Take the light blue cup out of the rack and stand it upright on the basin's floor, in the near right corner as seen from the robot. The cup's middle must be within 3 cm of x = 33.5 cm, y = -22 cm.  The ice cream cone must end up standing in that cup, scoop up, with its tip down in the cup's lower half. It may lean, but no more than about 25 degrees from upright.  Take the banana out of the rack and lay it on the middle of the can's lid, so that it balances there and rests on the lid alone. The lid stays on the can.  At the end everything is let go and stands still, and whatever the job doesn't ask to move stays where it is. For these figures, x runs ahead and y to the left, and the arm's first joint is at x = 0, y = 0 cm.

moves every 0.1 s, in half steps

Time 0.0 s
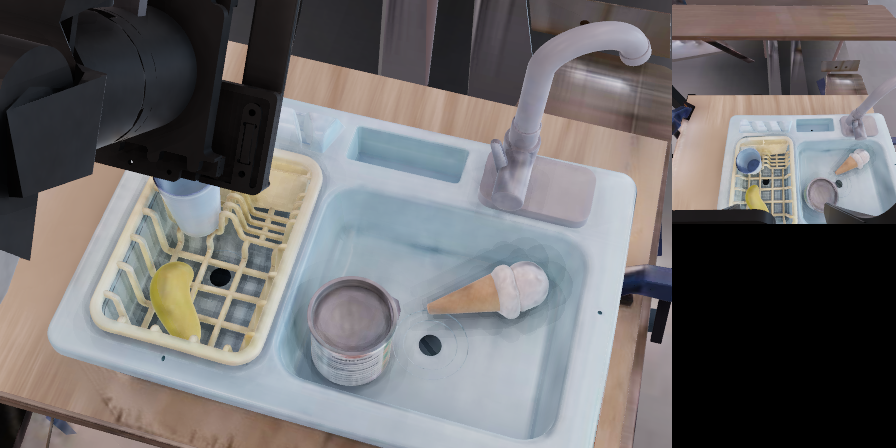C558 R479618336523568570596497471075

R492526512491498503494
R483552526481498507494
R484566531477498507500
R477586539472496510500
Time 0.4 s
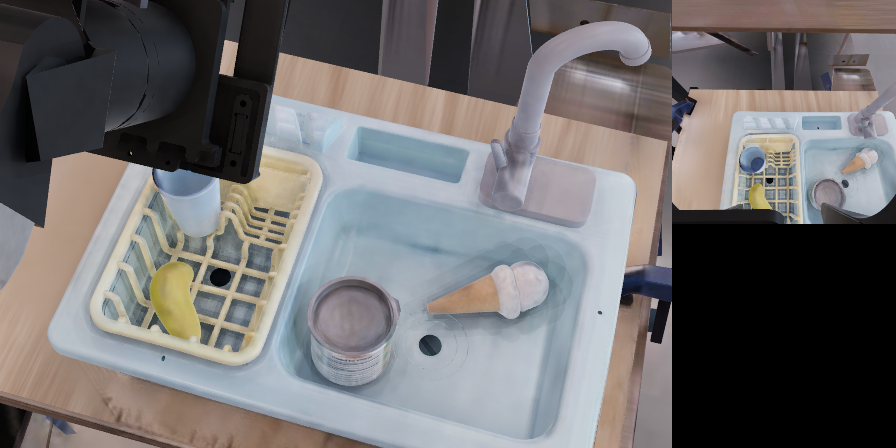C558 R477622340520572566596498473069

R476592536467498511500
R478584531470498509500
R475590532467498511500
R476584528468498509500
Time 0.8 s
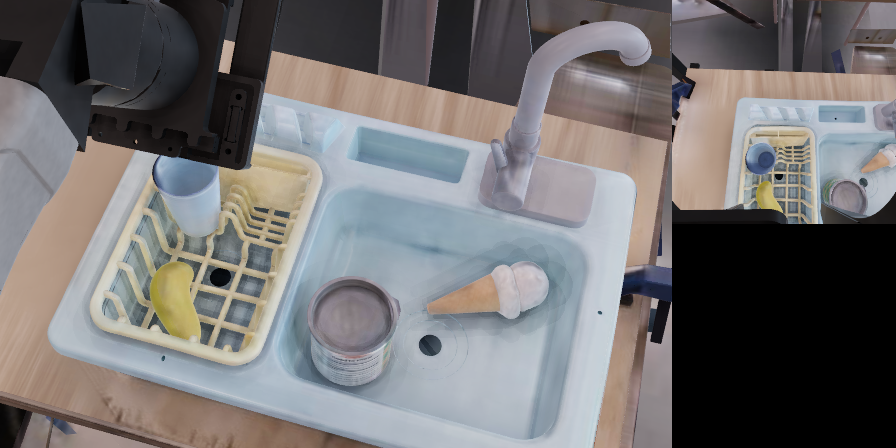C558 R474634346515581557597499475068

R476576524470498509500
R482556511477498505500
R484548505479500506500
R484542503482500505500
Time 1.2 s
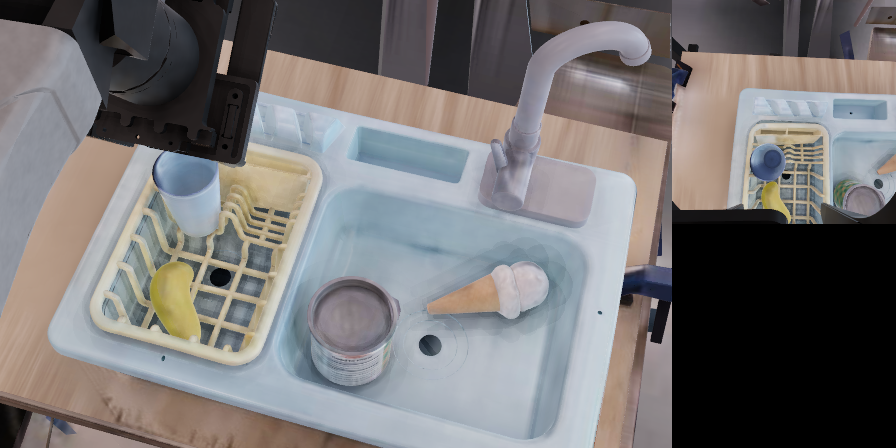C558 R472641350512585550597500477068

R483544507482498505500
R483548507480498504500
R486544504482500505500
R487538502484500505500
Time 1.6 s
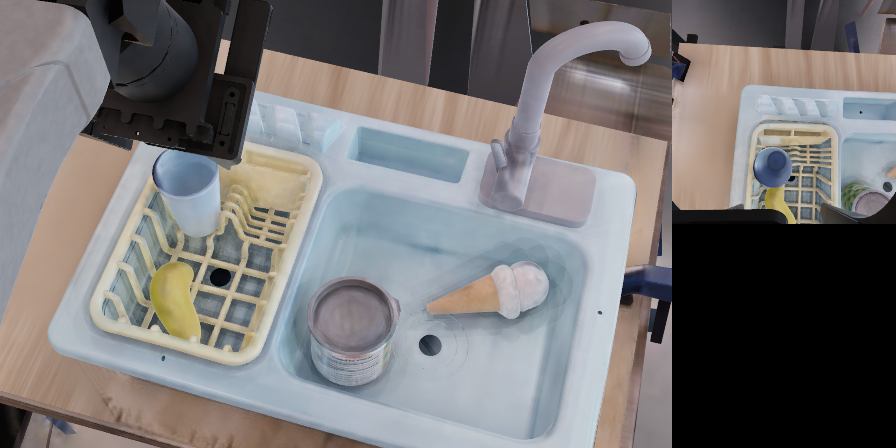C558 R471645352511588546597500478068

R487534500484500505500
R487532502484498503500
R485534501484498503500
R486534498484498503500
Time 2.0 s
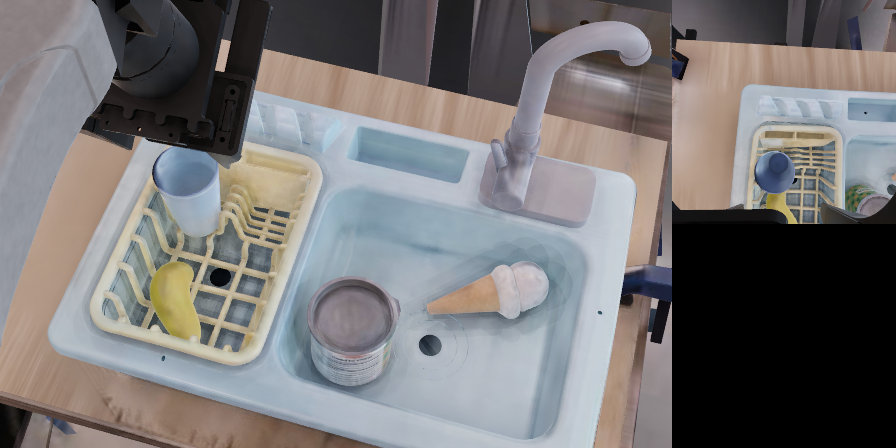C558 R471647353510589544598500478068

R487528494486500504500
R490524493488500505500
R490520493489500503500
R492520493489500503500
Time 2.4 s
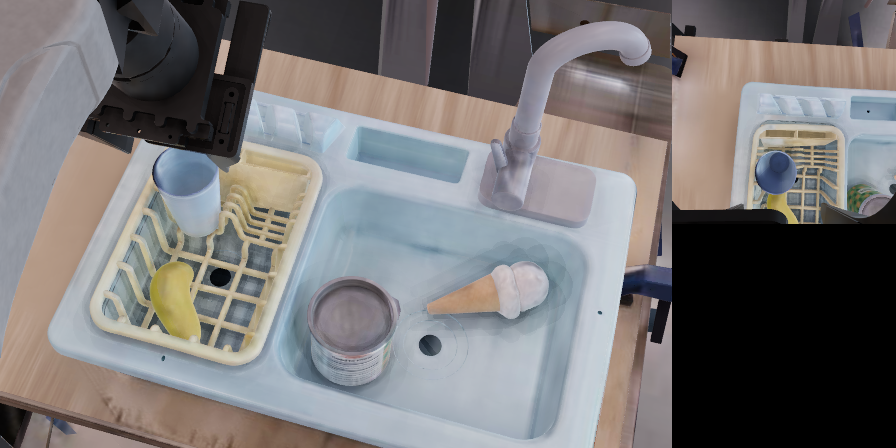C558 R470648353510590543598500478068

R492520493489500503500
R492518493491500503500
R494514494493500502500
R497506497
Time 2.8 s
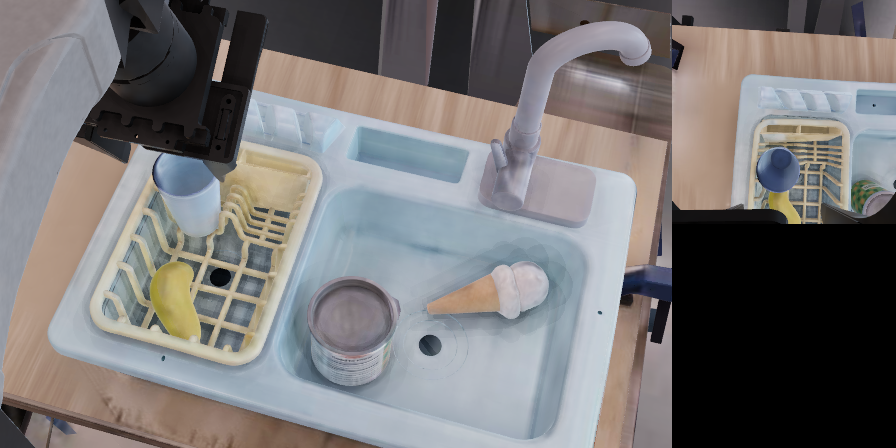C558 R469650353509592539598500478068

hold
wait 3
R501518517504500499500
R502534532507500498500
R502552539507500498500
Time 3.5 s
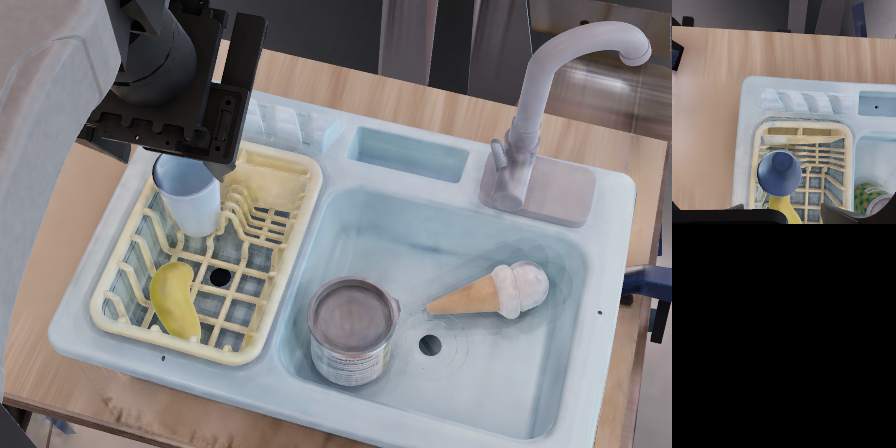C558 R469652354509591540598500478068

R502560539
R504558533503500499500
R505552529
R505540523503500499500
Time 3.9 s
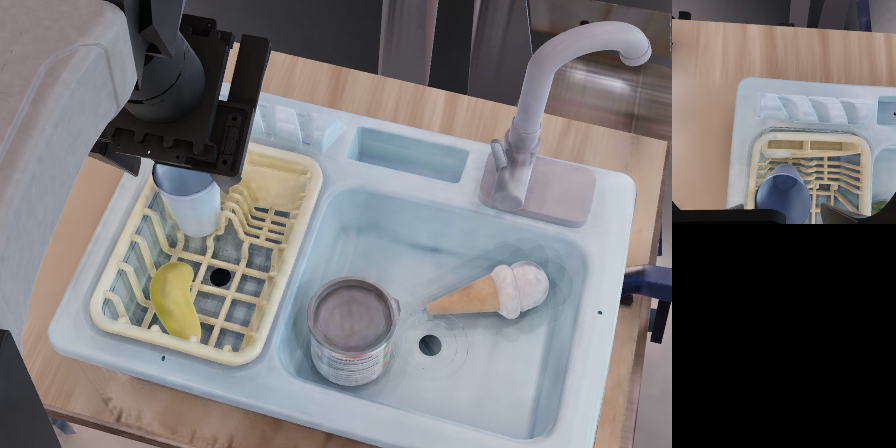C558 R469661357508592539598500478068

R506534514
R505522512
R504514508
R504508508
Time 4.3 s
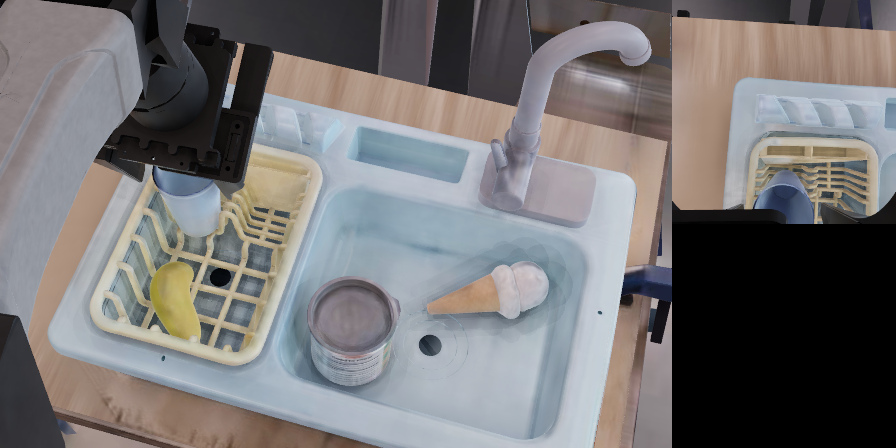C558 R469663358508592539598500478068

R502506507
R503506505500500500495
R503508503500500500495
R503506503500500500490
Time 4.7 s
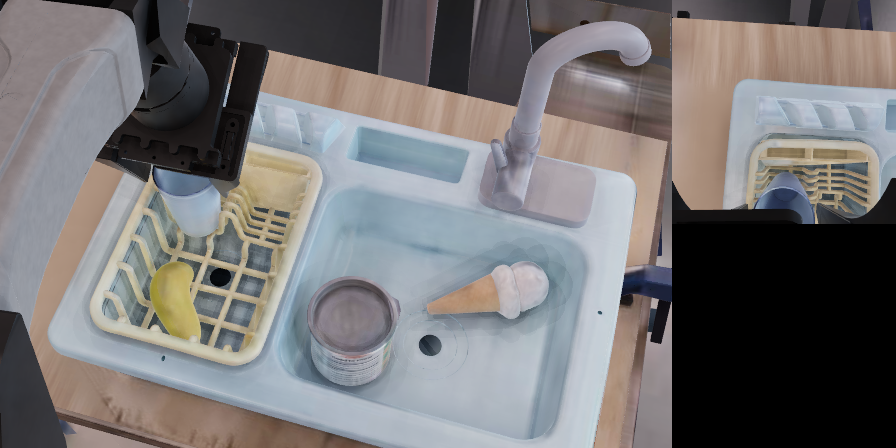C558 R469664359508592539598500478060

R503504503502500501490
R502502501500500500490
R503502499500500500490
R503500499500500500490
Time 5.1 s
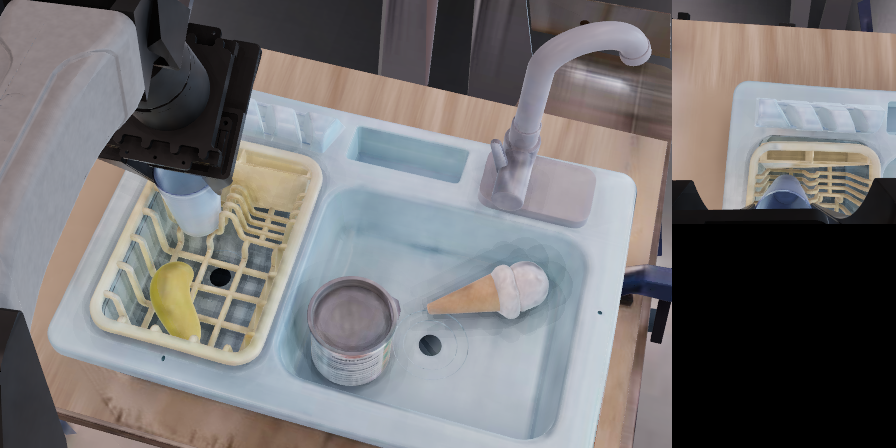C558 R470664359509592539598500478047

R503500499500500500490
R501500498500500500490
R501500498500500500495
R501500498500500500495
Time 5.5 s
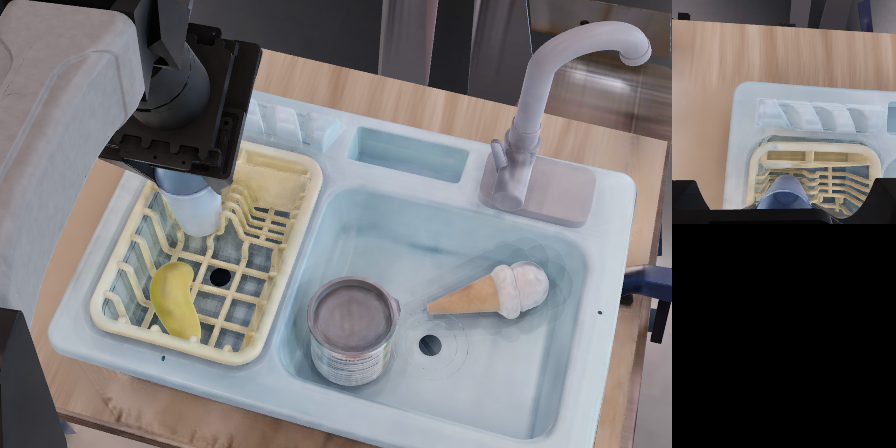C558 R470664359509591539598500479046

R501492490496500501495
R497486482491500501505
R498460472491500501500
R499436464489500501500
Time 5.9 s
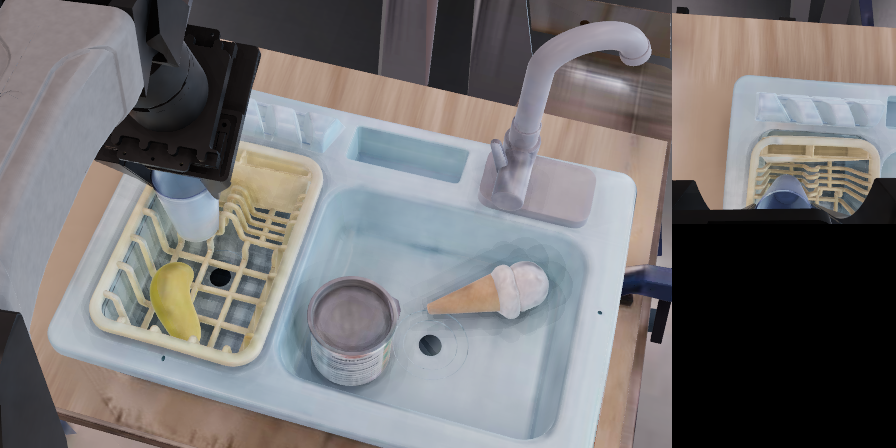C558 R469663357508593537598500479046

R503412478498500499500
R505400491507500498500
R505428491
R504462487
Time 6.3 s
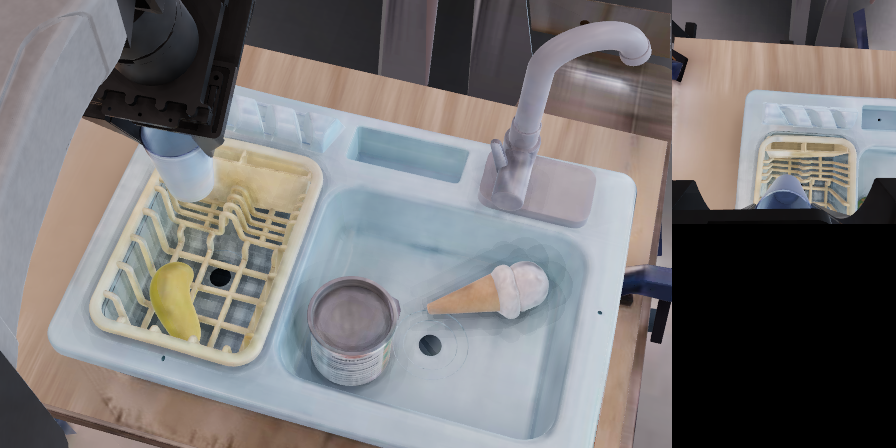C558 R469650358509591541598500479046

R504486482
R503490484
R504488489
R504486493
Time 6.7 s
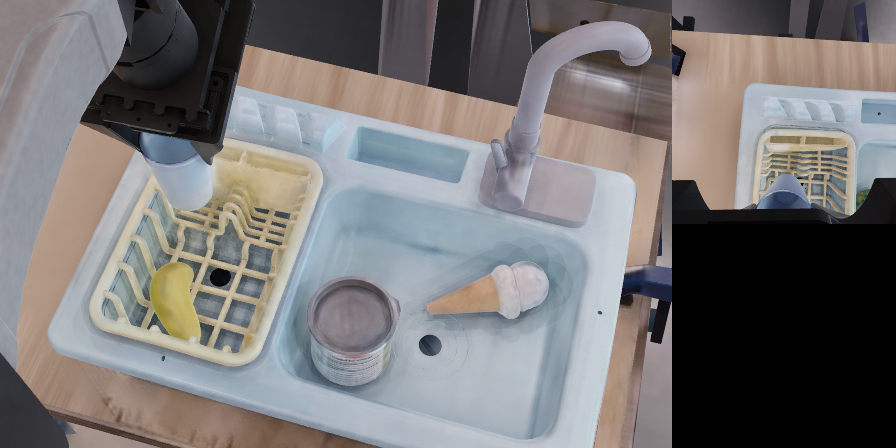C558 R469650356508592539598500478046

R504486495
R503486499
R500492500
hold
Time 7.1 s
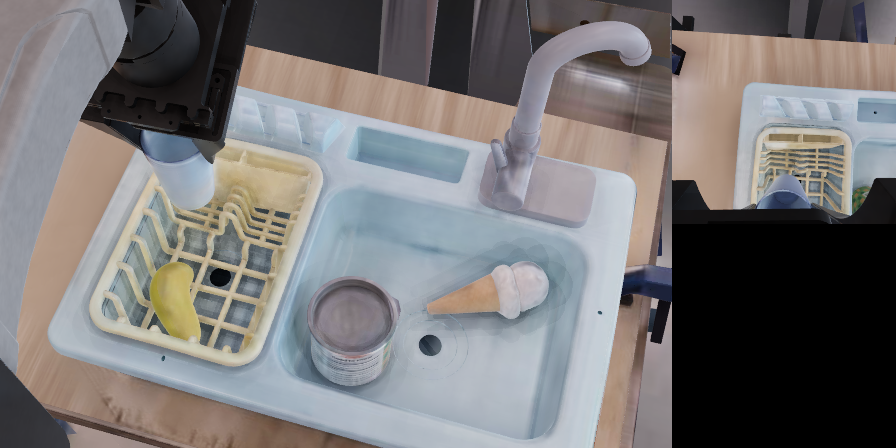C558 R470649356509592539598500479046

hold
hold
hold
R526498485502512501500
R552500470504524501500
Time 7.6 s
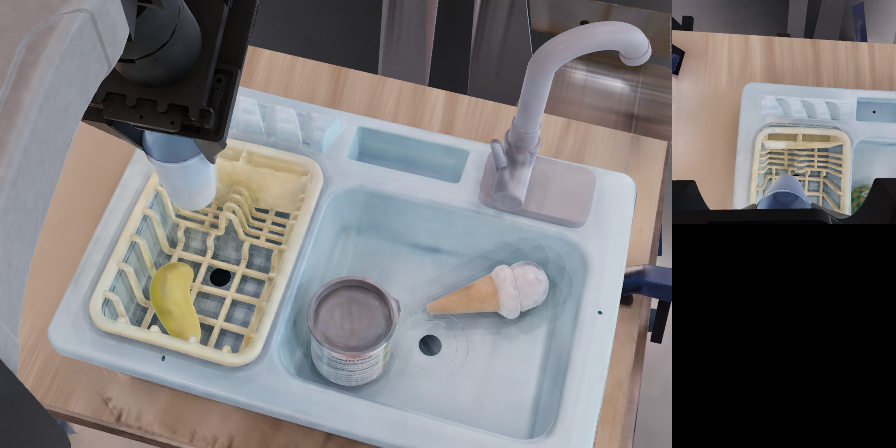C558 R471649355509592538597500477046

R568500459504532501500
R575498450506538502500
R573492454508540501500
R567494461510538501500
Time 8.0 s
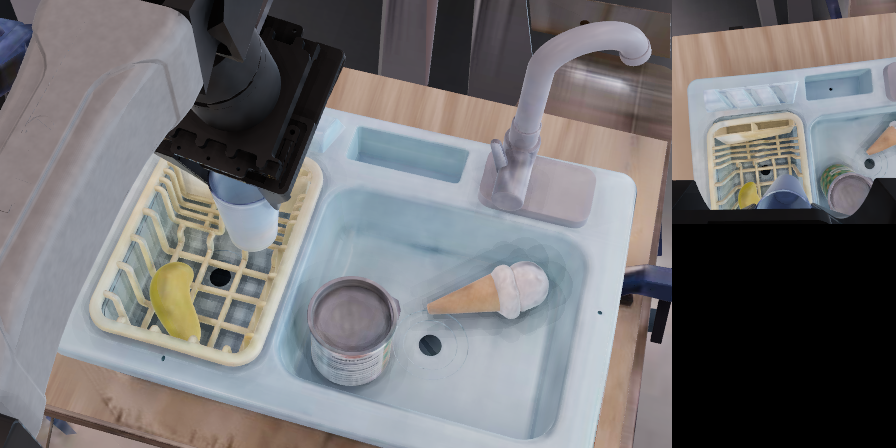C558 R484650347515592536592501460046

R570496459508540501500
R570498457508540501500
R568500459508538501500
R568500457509540499500
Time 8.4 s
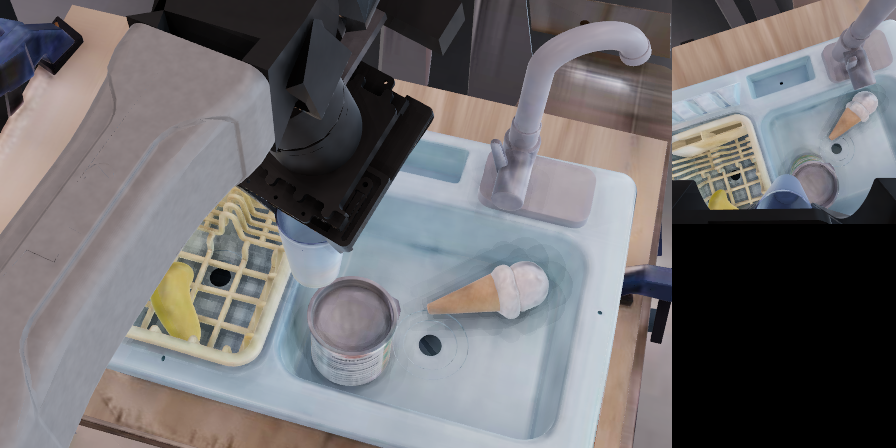C558 R495650340520592533582503443046

R570498457509540499500
R568498459507538498500
R572498458507540498500
R573500456507540498500
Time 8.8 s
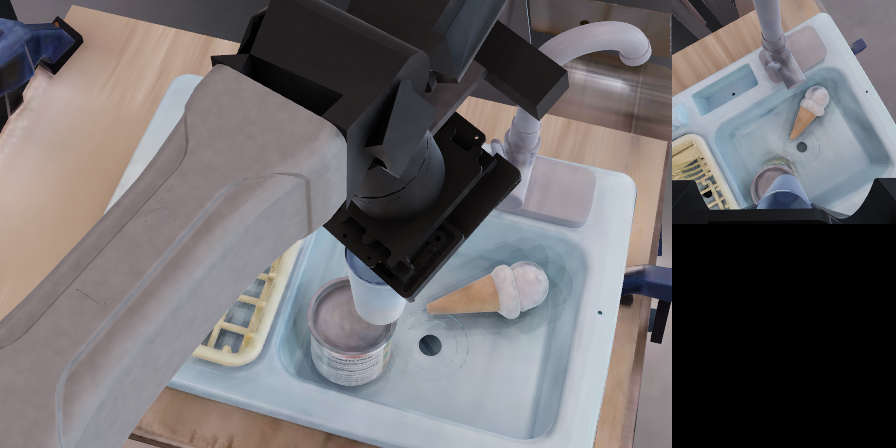C558 R507650332526592530569504428046

R570500457507538498500
R574504461509538497500
R576510467510538495500
R566512477510532495500
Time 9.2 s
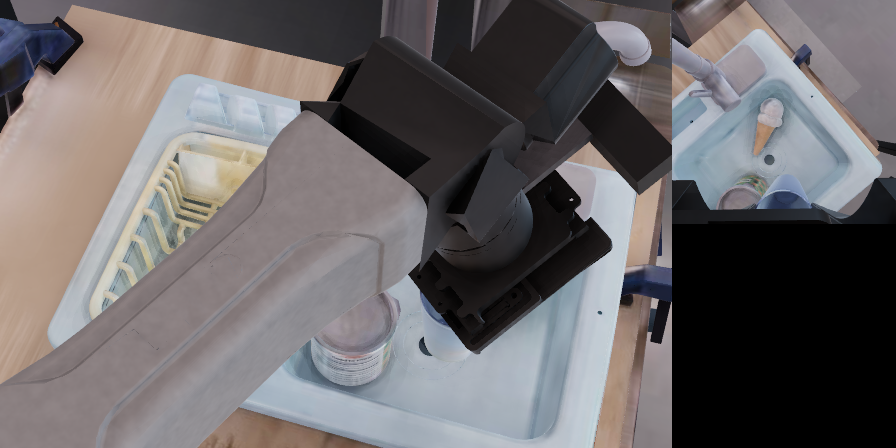C558 R519650325533590528554506416047

R555538484508520494500
R545564489506510496500
R536572493503504497500
R523572495
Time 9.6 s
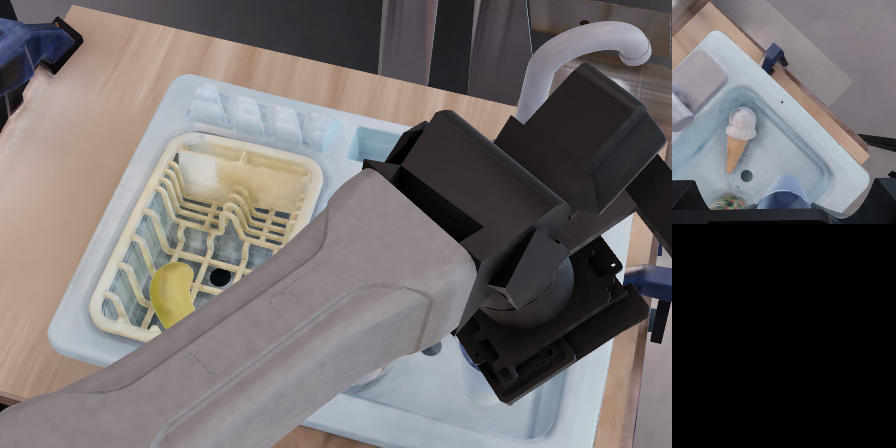C558 R525659321534591525548506412047

R516570501504502495500
R503566499503500499500
R495550496499500502500
R499524502
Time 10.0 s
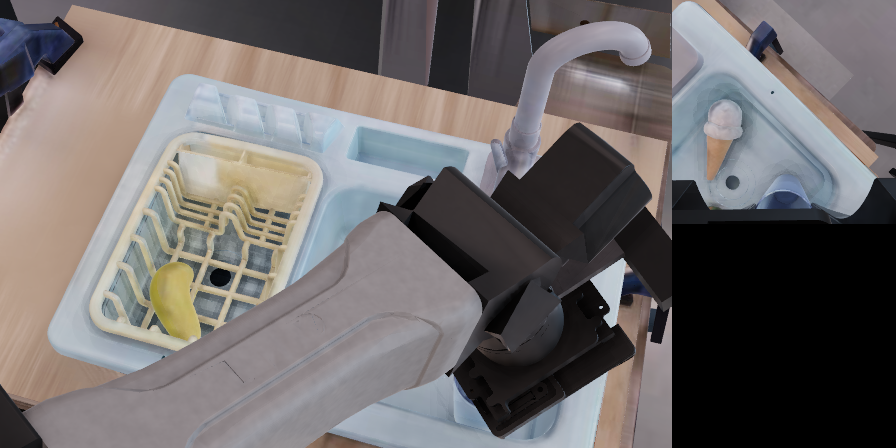C558 R525669320533592523548505412047

R503512503
R503510503
R499510502
R500510500503500499514
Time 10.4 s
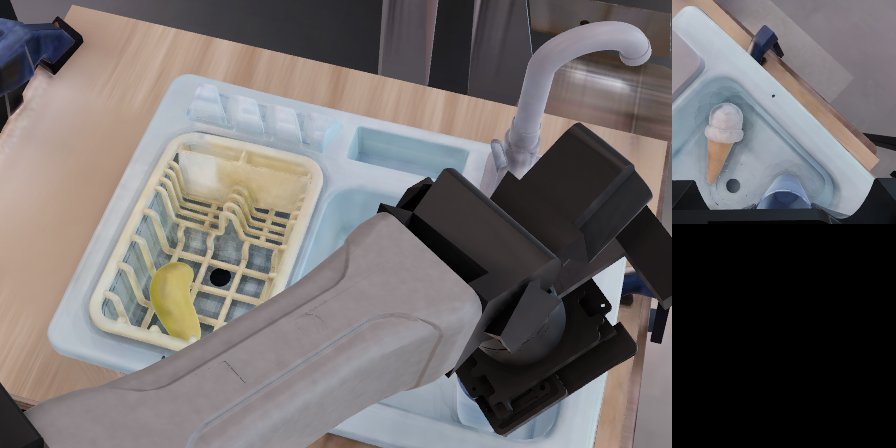C558 R525669320534591524548505412048

R498512499503500499514
R498508499502500501510
hold
R501494503
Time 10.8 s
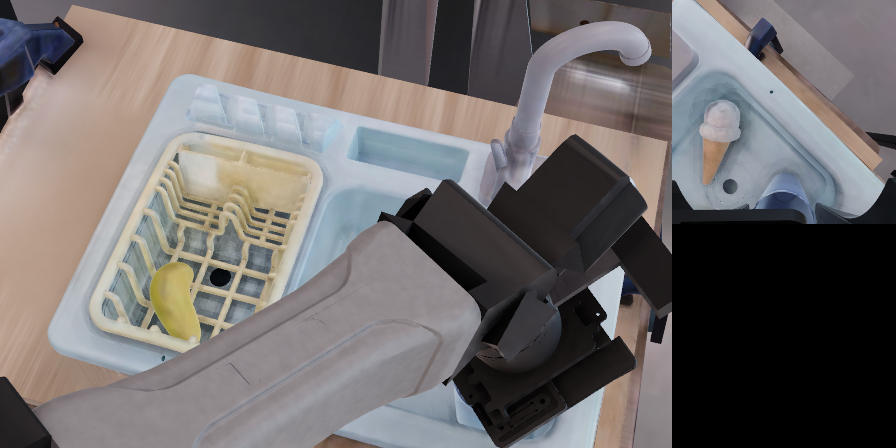C558 R525671320533591524548505412059

R501494503
R499494502
R487482489497500501500
R473470479494500506500
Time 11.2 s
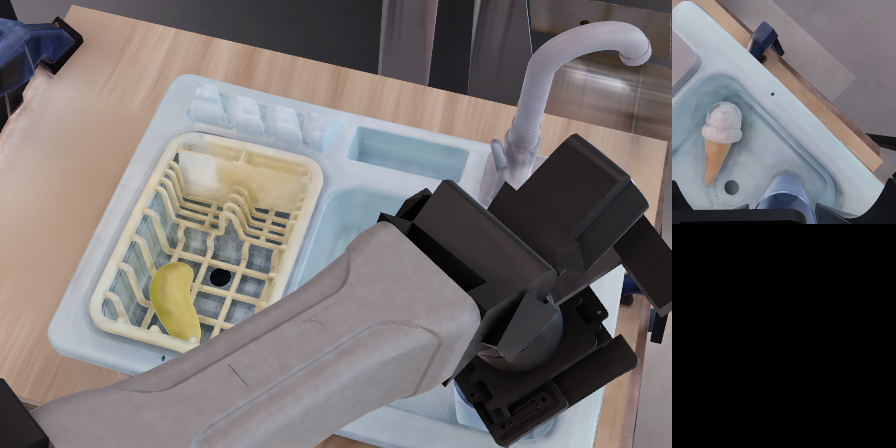C558 R525670320533591524548506412059

R479436481497500503500
R490408486501500498500
R496422492
R494452492
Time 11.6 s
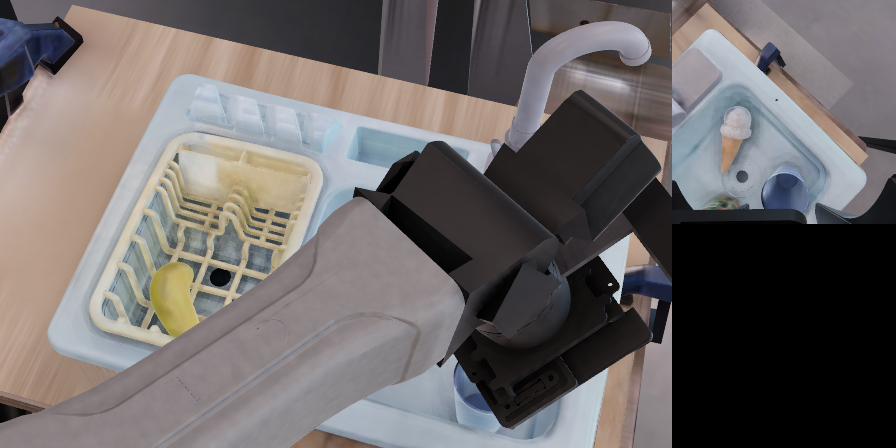C558 R525658320536589527548507413059

R487488488494500504500
R487508488491500508500
R492508491494500506500
R497504495494500504500
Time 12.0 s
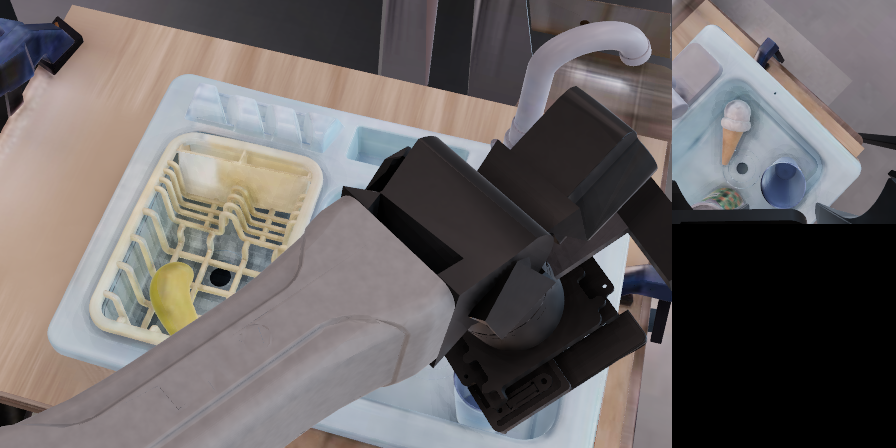C558 R523658318535590525548506412059

hold
R504504501
R504510501
R502510501
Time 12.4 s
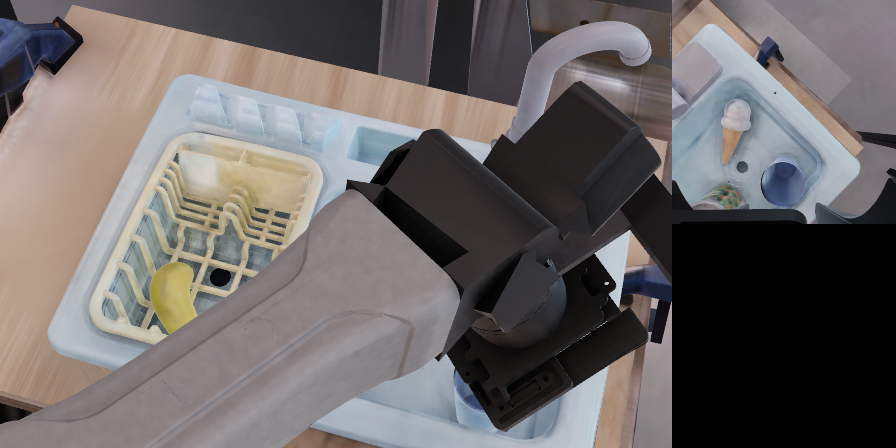C558 R523657318534591525548506412059

R500506500
hold
hold
hold
R512500529514498494495
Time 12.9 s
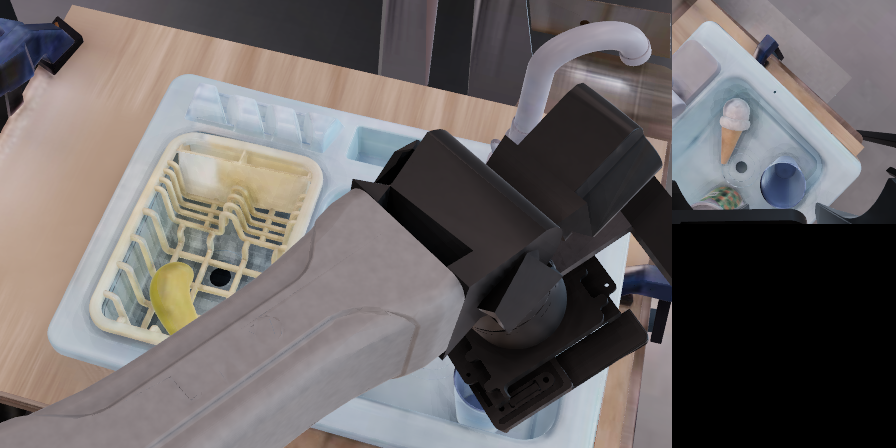C558 R523658318533591524548506412058

R522500557526496491495
R527500572531494489490
R529510581535492488495
R527520580535494490494
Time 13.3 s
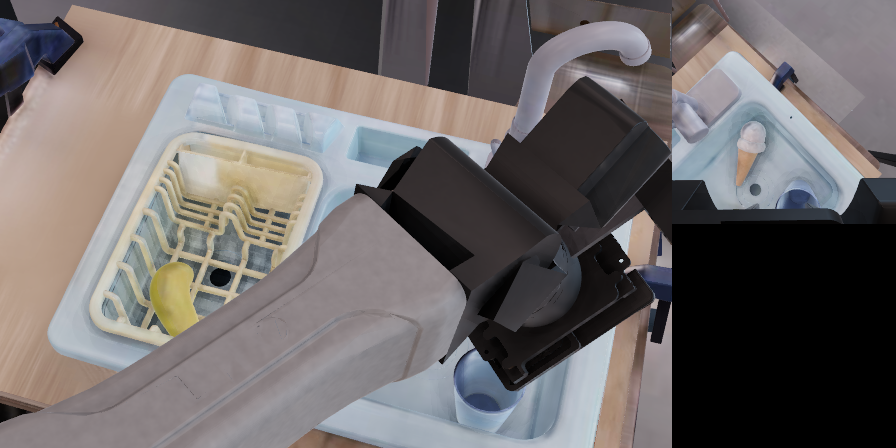C558 R527658325538585536551513415044

R521526578532494493500
R514516561525496495500
R510514556523496495500
R506514548520496496500
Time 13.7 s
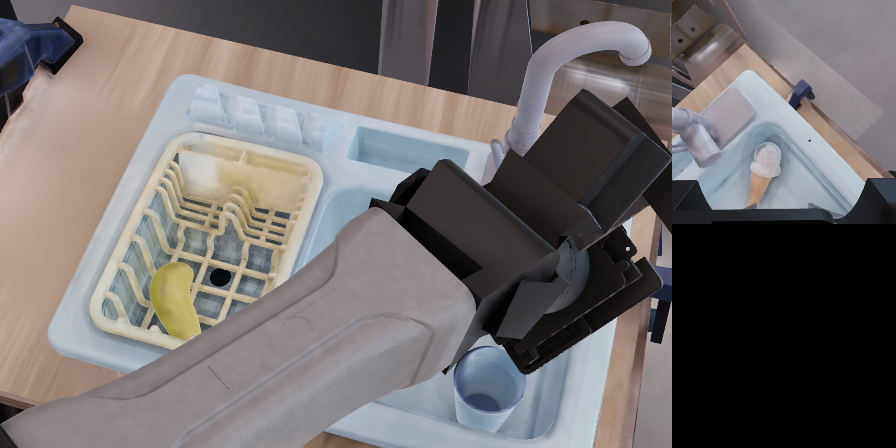C558 R530661332540580544553520417045

R502518545518496497500
R501518542515496499500
R500518540513496500500
R497518535513496500500
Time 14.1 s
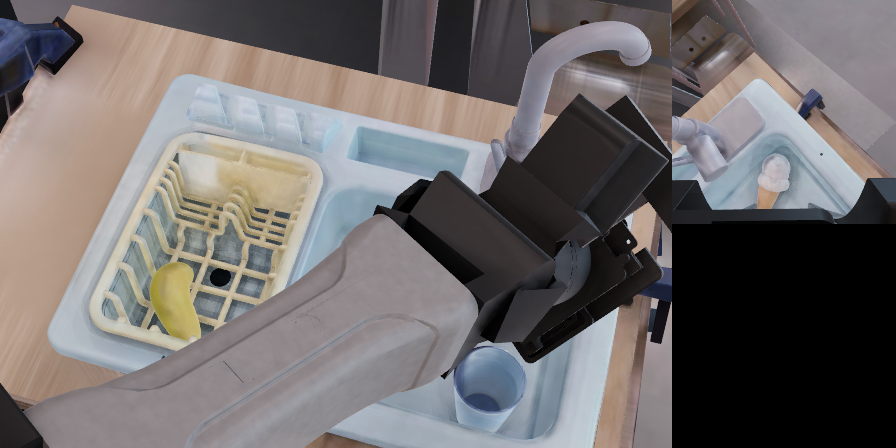C558 R532663336540577549554523419045

R496518532513496500500
R495520530510498501500
R495516528510498501500
R494512525508498501500
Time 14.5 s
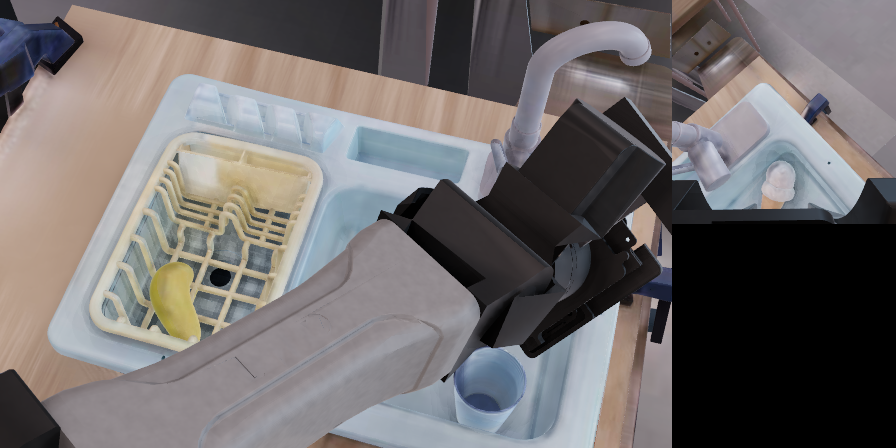C558 R532665338541575552555525420045

R491510520508498502500
R491510516505498504500
R491510516
R489512513
